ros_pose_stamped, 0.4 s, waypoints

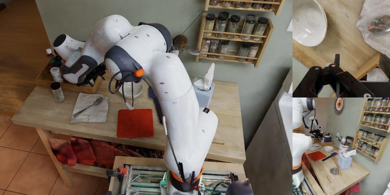R 469 445 131, 31 -26 -91, -39 84 -37, 68. Camera -449 115 964, 70 5 -71, 8 -100 0
pose: {position: {x: 0.4688, y: 0.4450, z: 0.1307}, orientation: {x: -0.227, y: 0.951, z: -0.168, w: 0.122}}
gripper: {position: 0.0683}

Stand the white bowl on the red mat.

pose: {position: {x: 0.4807, y: 0.3719, z: 0.1204}, orientation: {x: -0.207, y: 0.950, z: -0.230, w: 0.050}}
gripper: {position: 0.0677}
